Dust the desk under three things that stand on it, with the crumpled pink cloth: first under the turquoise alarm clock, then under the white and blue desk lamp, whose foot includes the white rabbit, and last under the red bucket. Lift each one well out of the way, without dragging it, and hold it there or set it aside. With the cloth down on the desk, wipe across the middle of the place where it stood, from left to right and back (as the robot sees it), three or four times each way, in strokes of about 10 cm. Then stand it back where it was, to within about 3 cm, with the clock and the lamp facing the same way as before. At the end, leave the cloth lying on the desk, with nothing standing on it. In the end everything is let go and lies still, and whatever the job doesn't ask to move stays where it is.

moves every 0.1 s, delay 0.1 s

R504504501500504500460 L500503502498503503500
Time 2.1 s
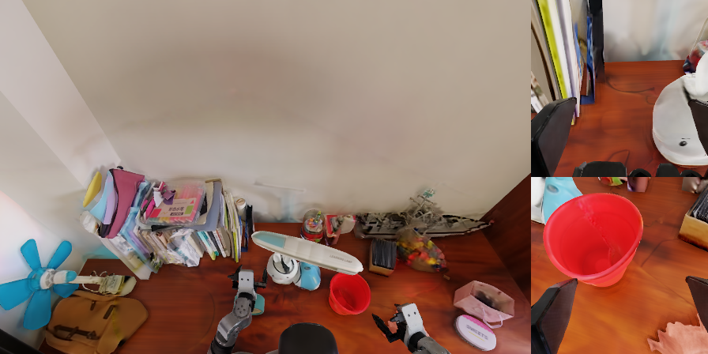C546 R592711307473558576595505530081e587709245 L487713345516529594599497484082e459721272

R508507501501508499460 L499505503496506505500
R518515502502518498462 L498510505491513510500
R527521502502525496481 L497513507487518514500
R531524501502530496493 L496514506483521517500
R532523500502531496500 L496514504481521517500
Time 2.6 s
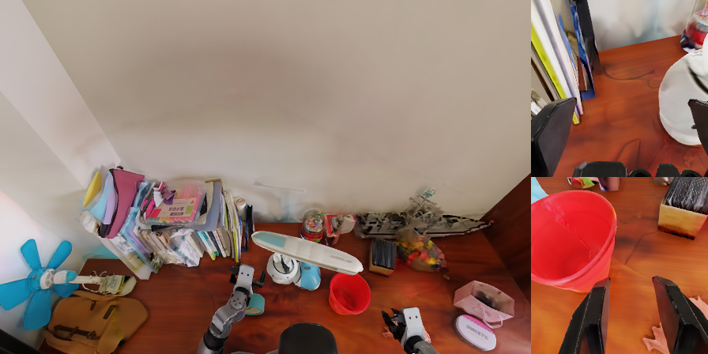C546 R597717307489556582599506509031e582714246 L486716347526542587594509468082e454715277

R531522498502532496500 L496513499479521517500
R530521497501532496500 L496512497479520517500
R529519496500532495500e475516515 L495510492478519517500
R527518495499533496500e474514519 L492510490478517519500
R523516494499531496500 L491508485478516519500
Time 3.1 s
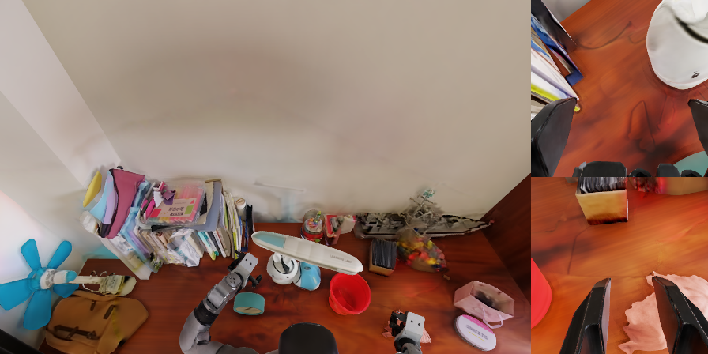C546 R610728307532554578592504460031e570723252 L486720346535572559574517435082e447696288

R520514495499530497500 L491507482478516520500e504457517
R517509494499524496500 L491507477477515521500e507460516
R512504496499517496500 L491507475477514522500
R507500497499508496500 L492510469476512523500
R504497500499503497500 L493507467478510524500
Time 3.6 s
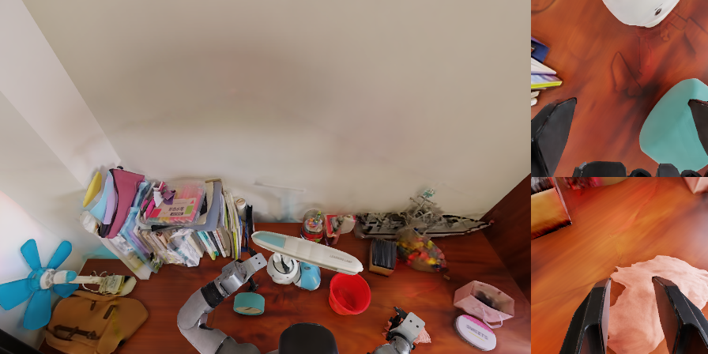C546 R617734305559554560570502429031e560726261 L484721336518596520546510412082e451678297

R501497501 L496505471483507521500
R500497502 L498503476488504517500
R499497502 L499501481491502514500
R499497502 L502499479491501513500
R499497502 L503500480492500512500
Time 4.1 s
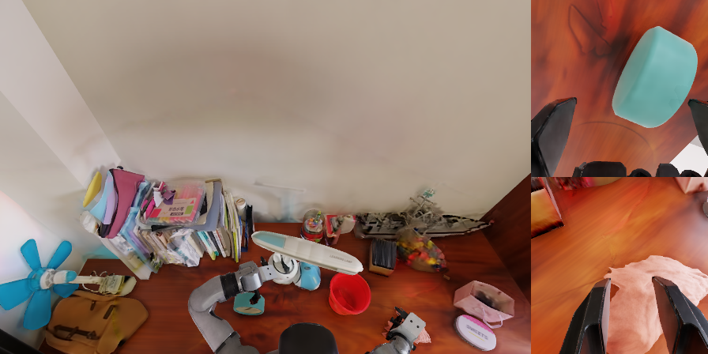C546 R618734304560554559569501428031e560726262 L485723325492600501533504406082e459670304

R500497501 L504501479491499511500
R500498501e497500505 L502500486494498506500
Re497500505 L502498494497498502500
L501497500
L502496503
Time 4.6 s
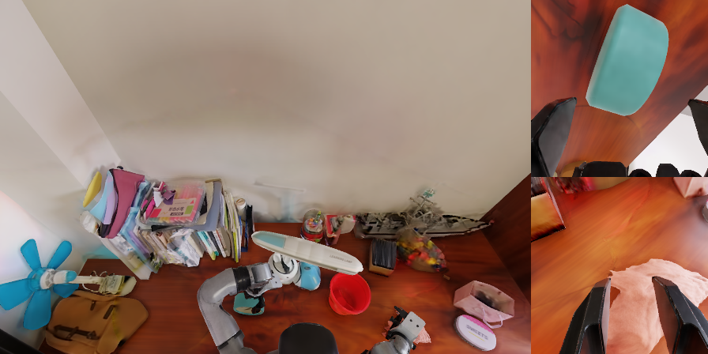C546 R618733305561553559569500428031e559726263 L485724319482598492533498406082e465664307

L503496503
L503496504
L503496503
L502497502
L501498501
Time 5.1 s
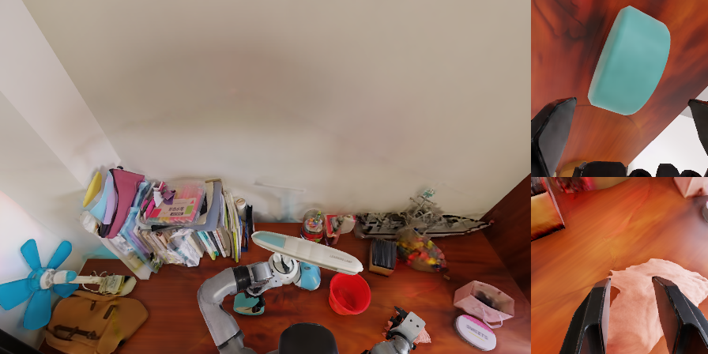C546 R618733305561553559570500428031e559726263 L486723320482598493534499406082e465664307

hold
hold
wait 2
R502506501499504503500
R503513501497508505500
R506526501492515510500 L499505500500505500500
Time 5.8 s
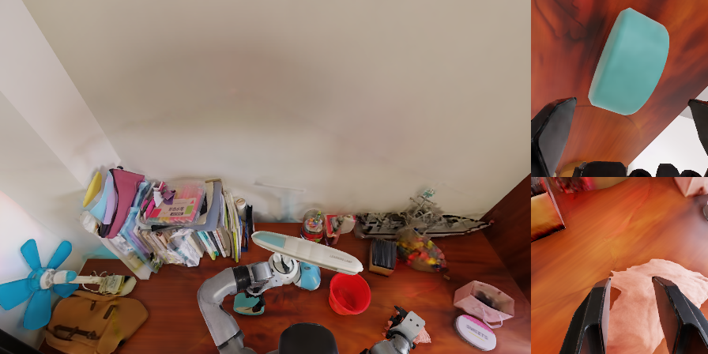C546 R618735306562554557567502426031e559726266 L486723320483598493534499406082e465664306

R509536500489521514500 L498510501500509500500e499496498
R507538499488518515500 L496522504501519500500e497499498
R505535495489513514500 L494531503500526500500
R503526493491508510500 L493534502500526500500
R501519496494505508500 L494531501500523500500
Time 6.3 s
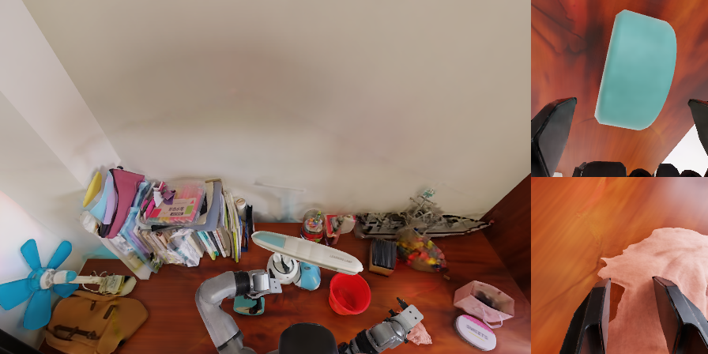C546 R621746307561570537550502413031e559725276 L484730320482598497513499401082e464664306

R496515495496502507500 L496523501500515500500
R494513495497501506500 L497516500500509500500
R493512495497501505469e495499504 L498509499500504501460
R493512494497501505469e495499504 L499505498499502501460
R493511494497501505482 L499503499499501501460
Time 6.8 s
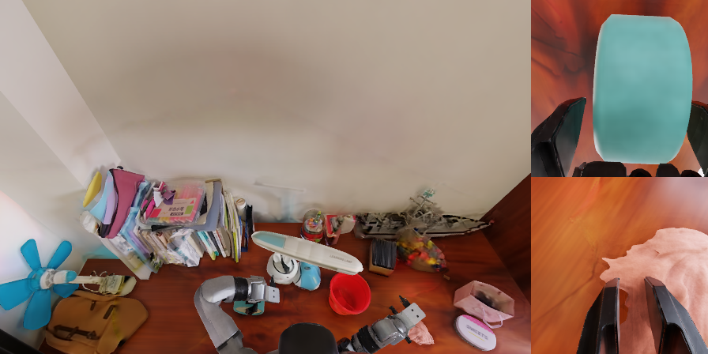C546 R622748308561571535548501413012e560724279 L483737321482598501495500400049e462667306

R494510494497501505488 L499503499499501500460
R494508495497501504489 L498503499499500500460
R495507496498501503489 L498503499499500501460
R495506496498501503490 L498503498499500501460
R495507496498501503490 L498502498
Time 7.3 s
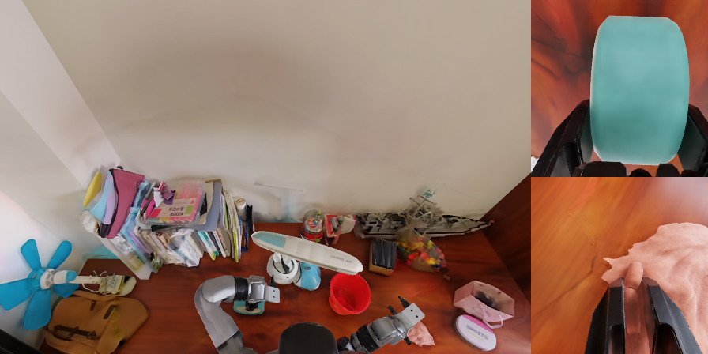C546 R622748307560572534548501412012e559724280 L483737321482598500495499400048e462667306

R495507496498501503490 L498502498
R496506497498501503490 L499503498
R496506497498501503490 L499503498
R496506497498501503490 L499502498
R496506497499501503490 L499502498
R496506497499501503490 L499503498
R496506497499500503490 L499503498
R496506497498500503490 L499502498
R496506497498500503490 L499502498
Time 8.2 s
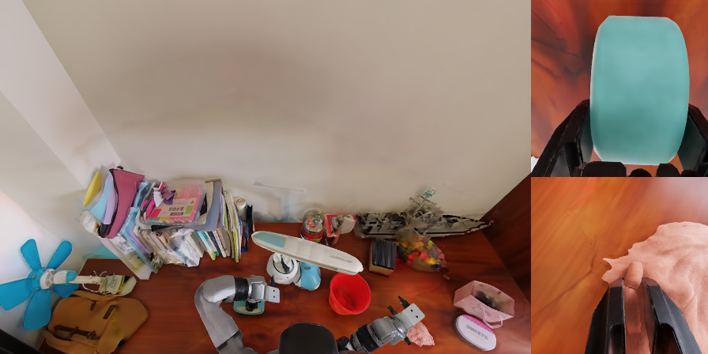C546 R622748307560573534548501412011e559724280 L483737321482598500495499400048e463667306

R496506497498501502490 L499503498
R496506497 L499503498
R496505497 L499502498
R496506497499500503490 L499502498
R496506497499500503490 L499502498
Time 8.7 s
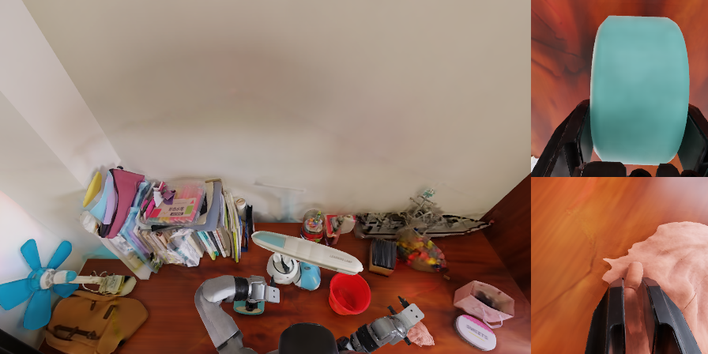C546 R622748307560573533548500412011e559724279 L483737321482598500495499400048e463667306

R496498497501498500490 L499496498
R496490497503495497490 L499490498
R497472499507489489490 L495474501500498500490
R498455505512484482490 L491462504500497499490
R499442513517476479490 L471468514500493499490
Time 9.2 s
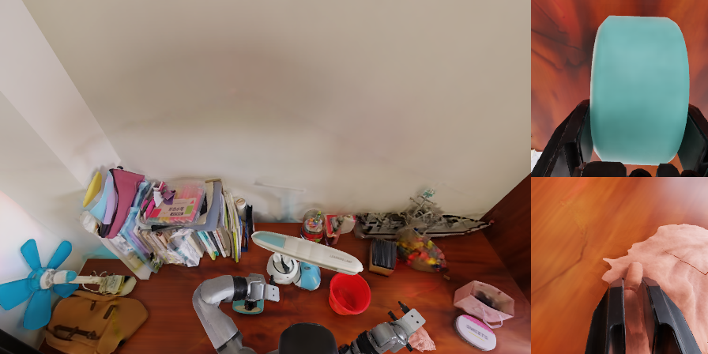C546 R621744302562568539554499416011e561725272 L482729322482598500497500400048e460664303

R498439517518470481490 L454481520499489499490
R493442516517466484490 L441493524499488500490
R489445516516464487490e521496478 L438496525499490501490
R482448514514464490490e524493483 L435497521500491502490
R479450511511464491490 L433496518500492502490
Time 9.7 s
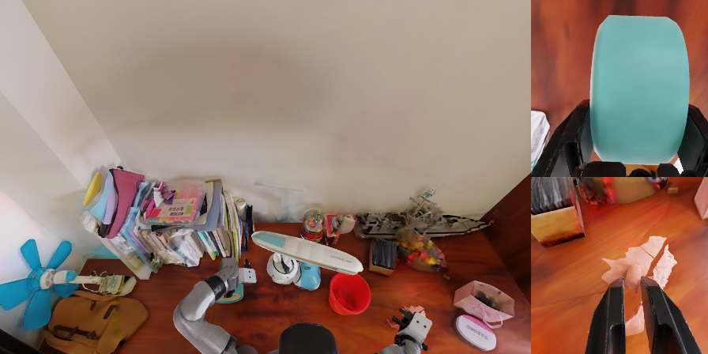C546 R618724307544545578586503450011e568724259 L459725330485599496514498401048e452661294

R471453511508463492490 L432495510500492501490
R466454513507462493490 L432493506500492501490
R458459514504463495490 L434490499501492501490
R453463513502463496490 L436489495501493502490
R447468513500463495490 L451490494501495502490
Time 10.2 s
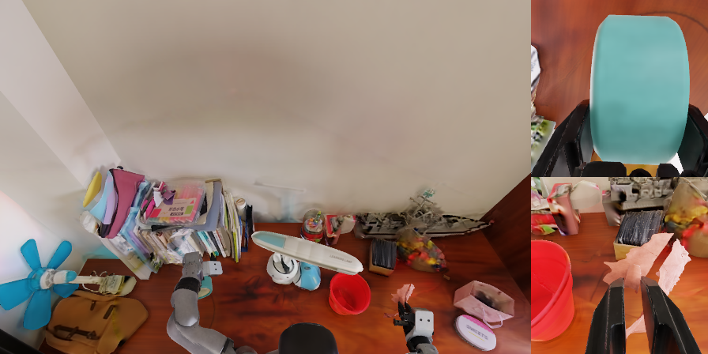C546 R605708312504537593600499496011e580719255 L433723331484599494527498404048e449665291

R444472514499463495490e529476505 L464492494501497502490
R439478515500463495490e524479512 L483495498
R435482515500462496490 L494497500
R431489515501463497490 L499499500
R429494514501463496490
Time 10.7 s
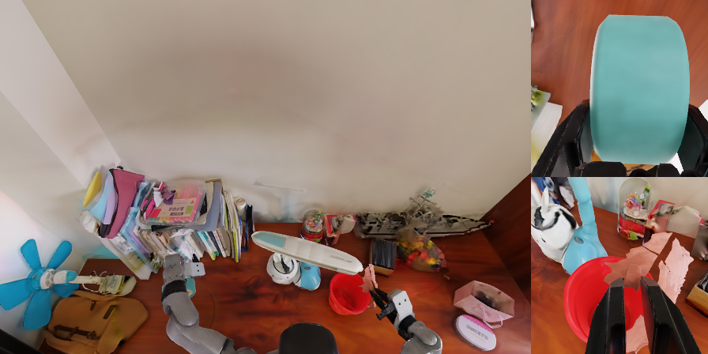C546 R579698319457539581587495549011e590711260 L421721329482598494530499405048e448667290

R427501511501465497490
R427505510501467497490
R427509507501470497490e491500535
R427511506500472497490e487500536
R425513502499474498490
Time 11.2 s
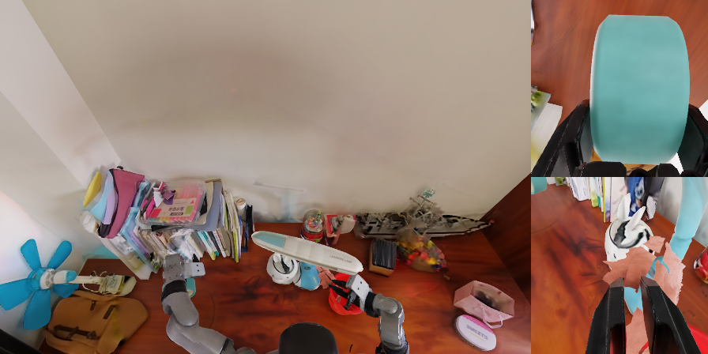C546 R544701324423542548551494586011e586710279 L421721329483598494530499405048e448667290

R427513504499477498490
R429516502499479497490
R430516503499481495490
R431516504500484495490
R432517504500486494490
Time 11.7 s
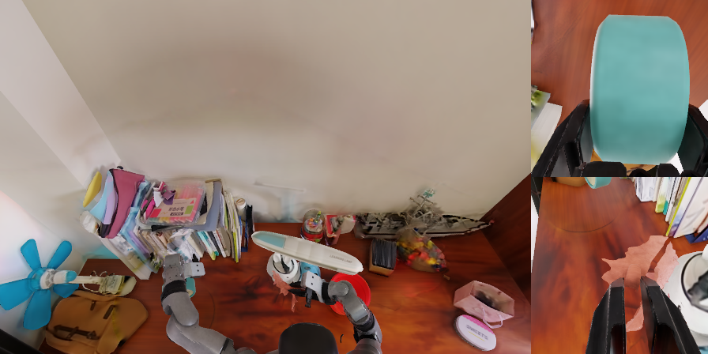C546 R514708323414546521523499597011e574711293 L421721329483598494530499405048e448667290

R433520502501487494490
R434521503502488494490
R434524502502489495490
R435526503502490496490
R440531503503492496490
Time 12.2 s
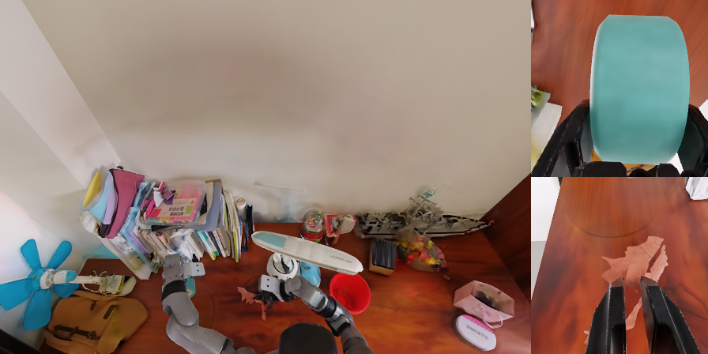C546 R485721321417556502504503600011e555710300 L421721329483598494530499405048e448667290

R444534503503493497490
R463534505504495498490
R478532505504496499490
R492528507505498500490
R494525505504498501490
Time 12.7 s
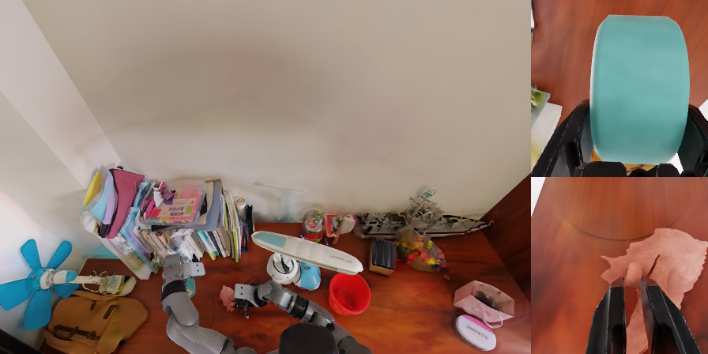C546 R468742320422563495498505600011e541709298 L421721329483598494530499405048e448667290

R495516505505497502490
R497512504504498500490
R497502504504498501490
R498498503503498501490
R499497503
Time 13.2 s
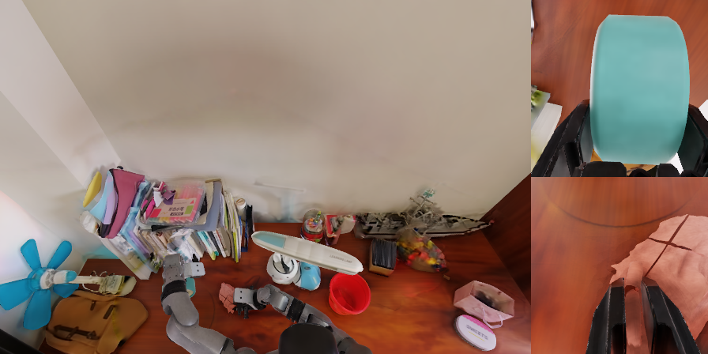C546 R467747320422562496497502600011e539710297 L421721329483598494530499405048e448667290

R500497503
R500497503
R500497503
R500497503
R500497503
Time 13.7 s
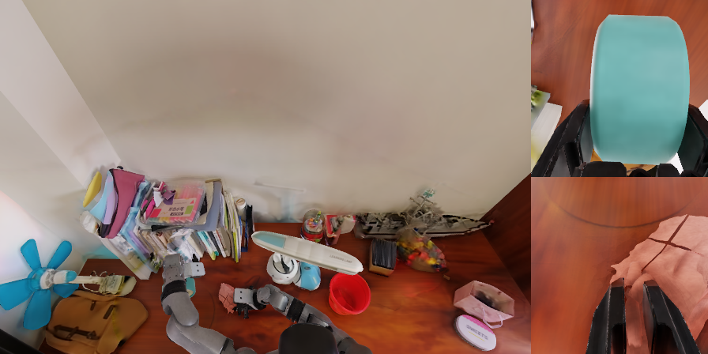C546 R467747320421562495495501600011e539710297 L421721329483598494530499405048e448667290

R499497502
R499498502
R499498501
R499498500
R499498499
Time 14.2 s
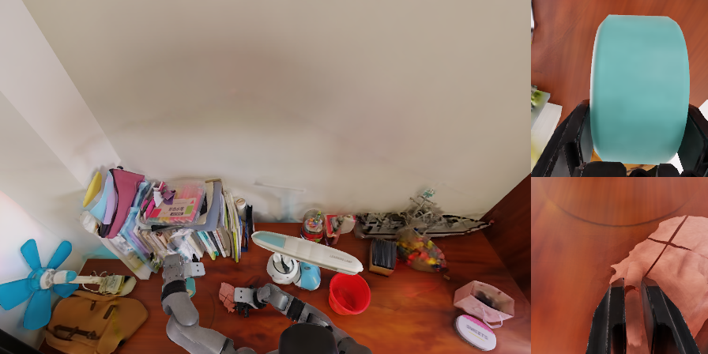C546 R467747321422562496495501600011e539710297 L421721329483598494530499405048e448667290

R499498499
R499498499
hold
hold
hold
hold
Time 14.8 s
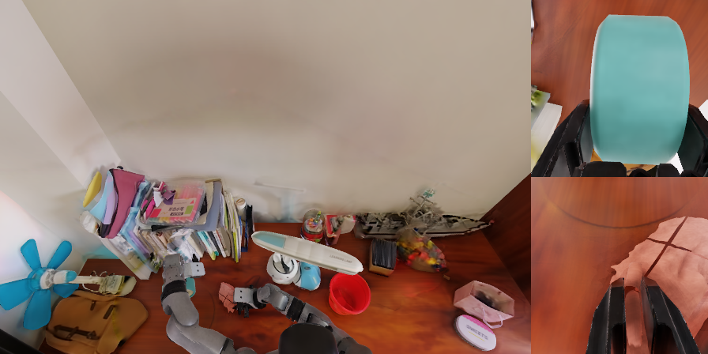C546 R467747321421562496495500600011e541711296 L421721329483598494530499405048e448667290

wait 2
R518503493
R537504487
R558503482
R567501479
R563498481
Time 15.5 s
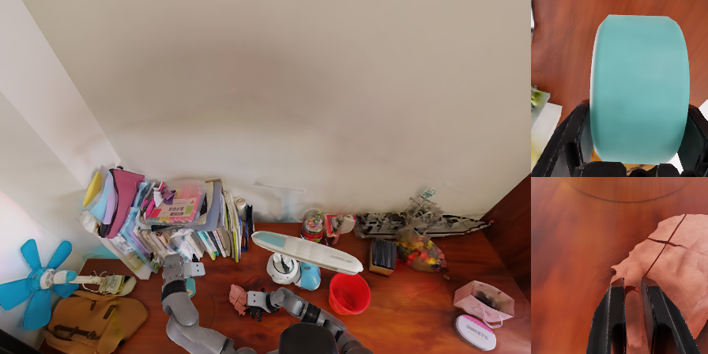C546 R484747317420560498496498600010e554716293 L421721329483598494530499405048e448667290

R557499486
R516500494
R480500499
R450503501497501499490
R441503504
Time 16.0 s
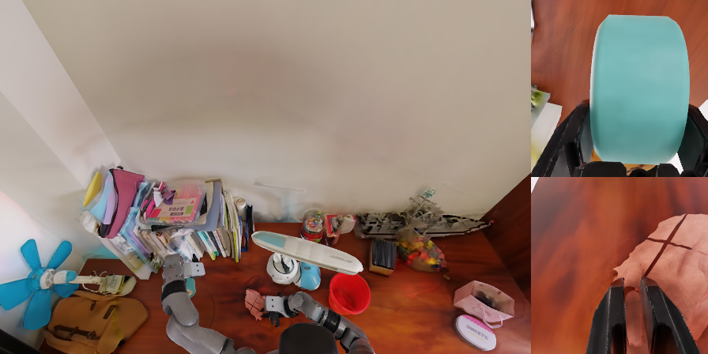C546 R488746314420560495494500600010e561717290 L421721329483598494530499405048e448667290

R446506505499502497490
R455508506500502496490
R493508505500502497490
R526507503
R553502500
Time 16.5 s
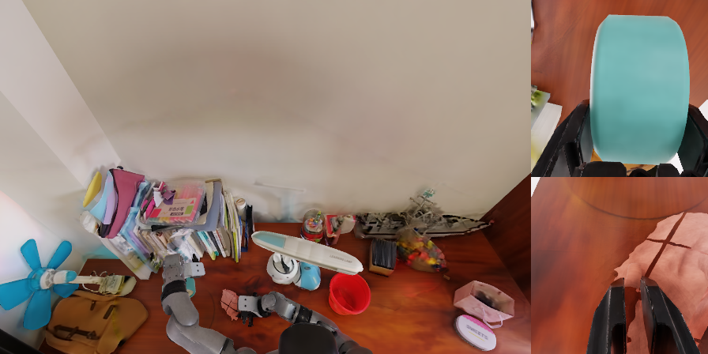C546 R475747315421561497495499600010e549716292 L421721329483598494530499405048e448667290

R562500495
R557498493e548507481
R552500494e540503480
R513500498
R480499503
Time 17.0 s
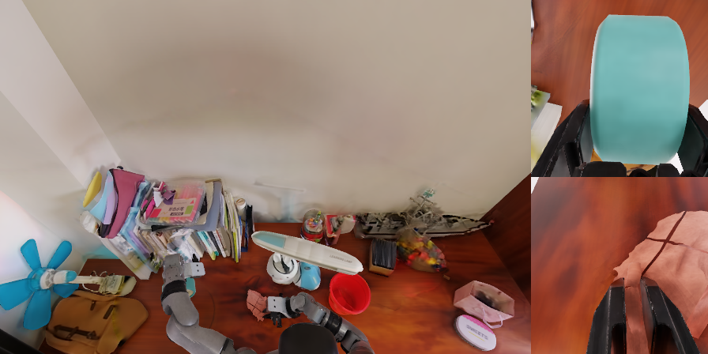C546 R496747313421561495495501600010e564718288 L421721329483598494530499405048e448667290

R450501503
R442504504
R445506505
R454508506500502497490
R492507504
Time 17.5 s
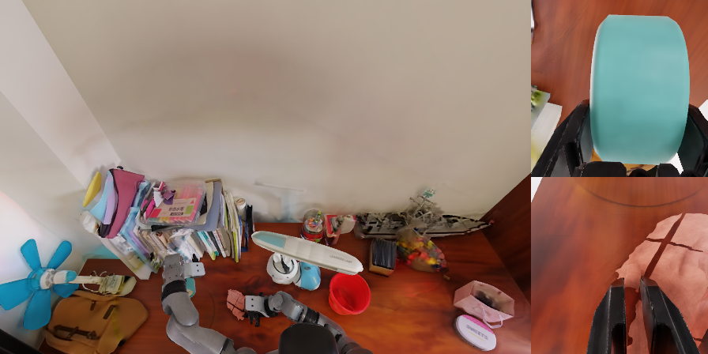C546 R474746314421561495494501600010e550717292 L421721329483598494530499405048e448667290

R526507501
R553502499
R561500494
R559499495
R551498494
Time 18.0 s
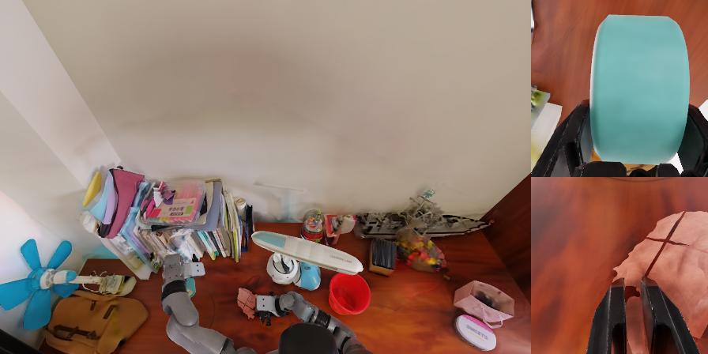C546 R491748315422562498496498600010e558719290 L421721329483598494530499405048e448667290

R512499497
R477498499
R450502501
R442504503e444497509
R444505504
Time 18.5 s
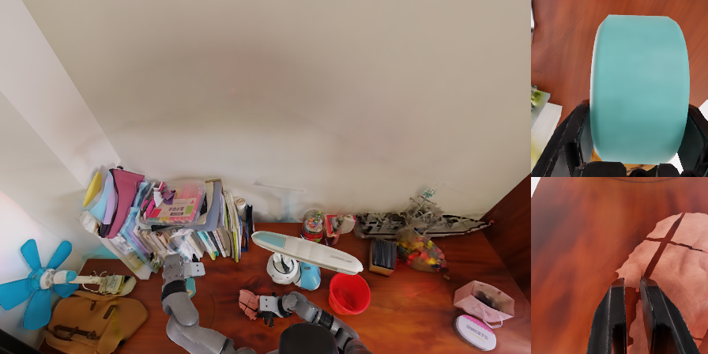C546 R481746314420560495494500600010e557718290 L421721329483598494530499405048e448667290

R451506504
R493508506500502497490
R526506502
R553501499
R562499495
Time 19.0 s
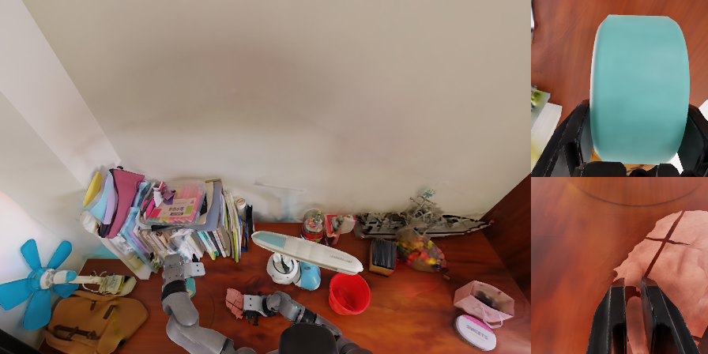C546 R480748315421562497496499600010e551718290 L421721329483598494530499405048e448667290

R558497494
R551498494
R529499496
R511498498
hold
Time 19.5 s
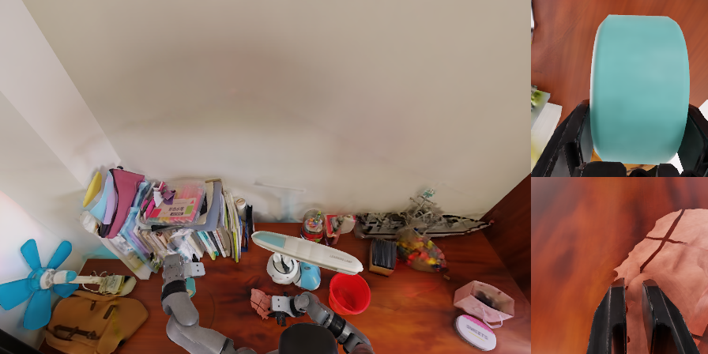C546 R499748315422563497495499600010e567719286 L421721329483598494530499405048e448667290

hold
hold
hold
hold
hold
hold
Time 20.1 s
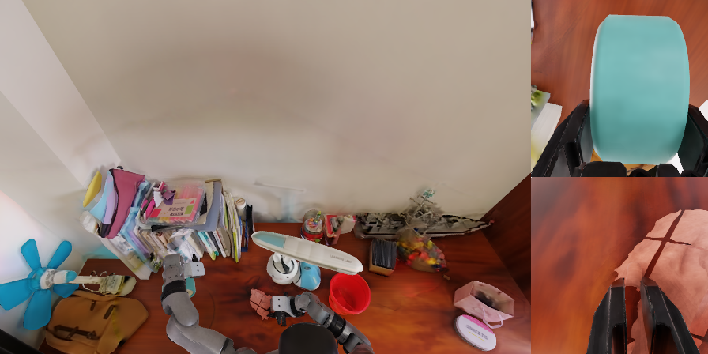C546 R499747314422562497496500600010e567719286 L421721329483598494530499405048e448667290

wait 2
R500493500 L510500503500501499490
R500485500 L521501505500502499490
R505468499500500499490 L544503507499505499490
R510454500501500498490 L560504506499507500490
R532461495502501491490 L570506500499509501490
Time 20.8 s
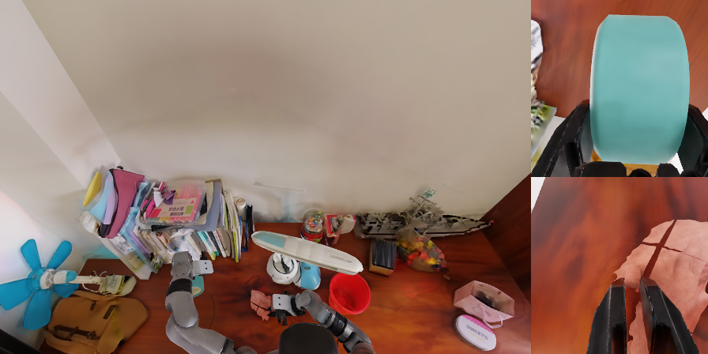C546 R500739314423563496495501600010e570717288 L434721332485599495525499403048e449664291

R551474490502502486491 L573506495499510502490
R549489489501502486490 L575505488500511502490
R534493491501501490491 L575505483500511501490e512496515
R516497497501501496491 L572507476500512500490e515499519
R507498501 L571508474501513500490
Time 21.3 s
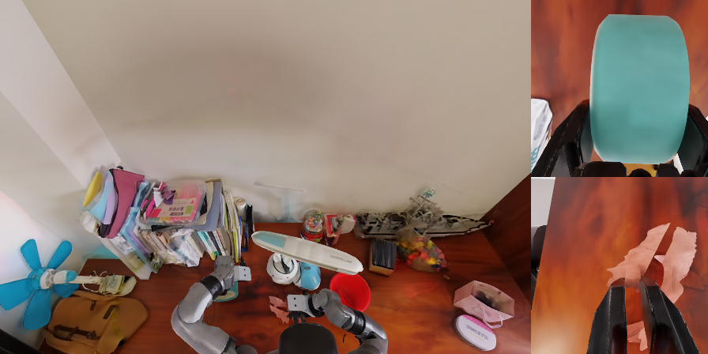C546 R518733310435576497497501600010e578711290 L466724327482598496509498400048e454662295

R501498503 L557519477501512500490
R501498504 L542532479500510500490
R501499504 L521532488501505499490
R501499504 L510525497502502499490
R501499503 L502514502
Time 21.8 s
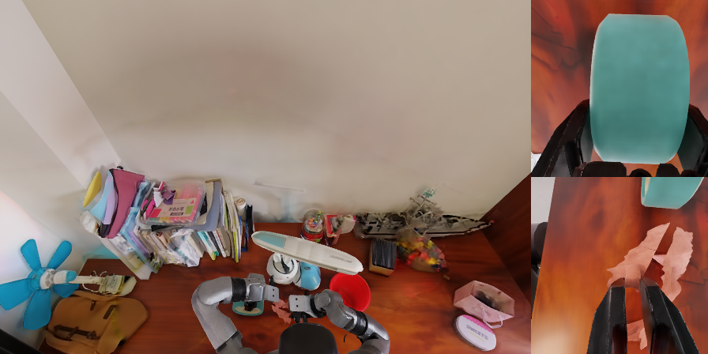C546 R518733310434575498497501600010e579710290 L483735320482598498495497400048e461667305

R501500503 L502509502
R500500502 L501503501502501499534
L501503500501501500534
L501503498500501500528
L501502498499501500509
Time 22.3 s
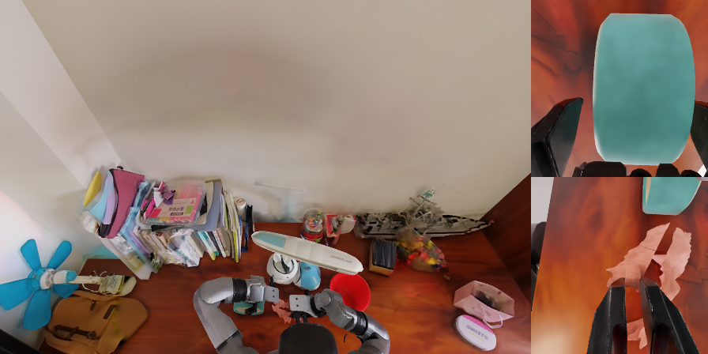C546 R518732310434575498498500600010e579710290 L483738321482598501495500400080e461670306

hold
hold
hold
hold
hold
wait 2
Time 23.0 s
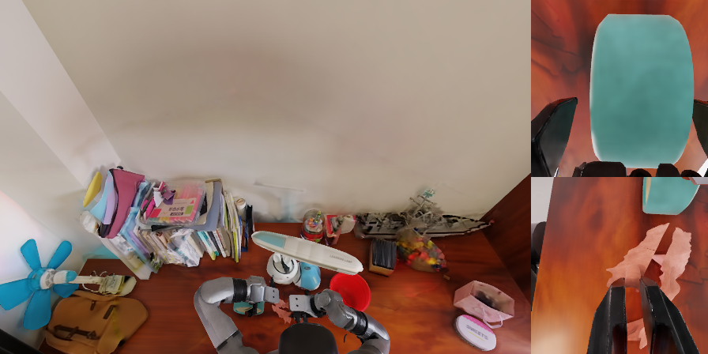C546 R518733310435576498498500600010e579710290 L483738321481598500495499400081e461670306

L501493500500495500500
L502486500500490500500
L504472498500479500500
L507460499500470500500
L516457499499472490500
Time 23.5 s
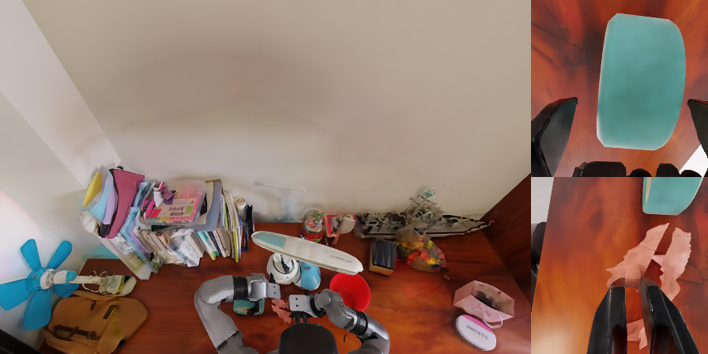C546 R518733310434576498498500600010e579710290 L484732321482598498510500400081e461669306

L524460499498477479500e493480488
L532468503499486470500e484482482
L539475504499493465500
L539480506498497464500
L540477510499499463500
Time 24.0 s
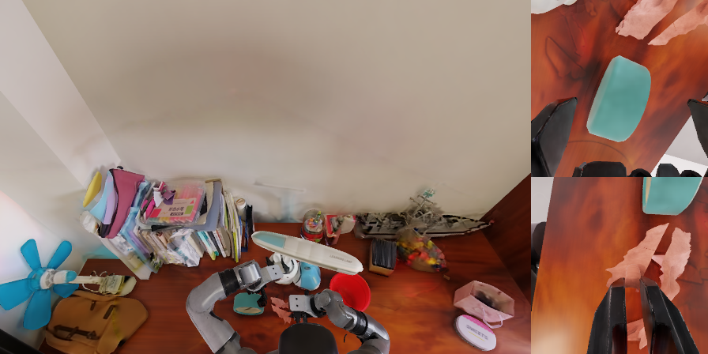C546 R518733310434576498498500600010e579710290 L495718323517598495535490407081e458664301

L540474513500500462500
L538472515501500462500
L536470516501500462500
L534468516501501461500
L530467516501501461500
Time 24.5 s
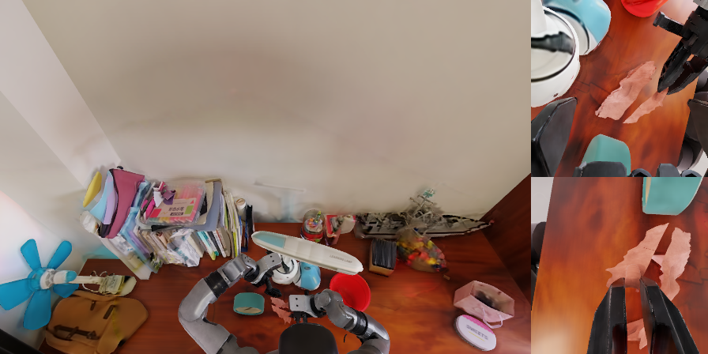C546 R518733310435576498498500600010e579710290 L510709328565575495526471408081e452669298

L527465516501500461500
L524463515502500461500
L521462514502500461500
L517462512503500461500
L514462511503500460500e504532504
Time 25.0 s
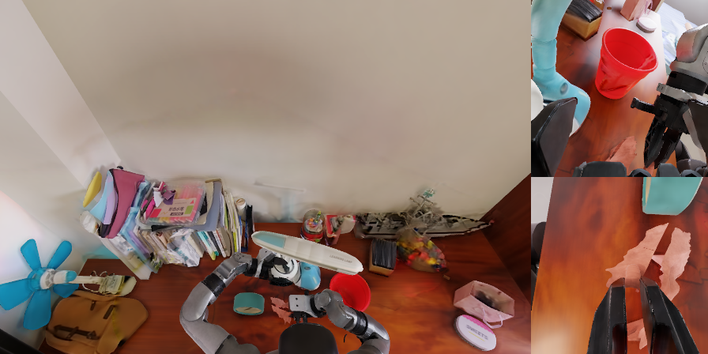C546 R518733310434576498498500600010e579710290 L521698334597525494504461408081e452680299

L510462509502499460500e506535504
L507459509503499460500
L502456508504497461500
L500460506503498461500
L496462504502497462500e518537500
